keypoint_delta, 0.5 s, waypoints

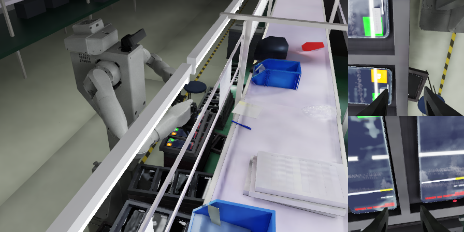R 100 1173 1517, 2 100 6, 38 -6 92, 37. L 19 1174 1814, 0 100 -8, -96 2 27, 42. Camera 1603, 0 56 83, 100 0 0

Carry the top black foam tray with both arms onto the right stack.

R503502514504498487492505482 L506500496492499512500502506
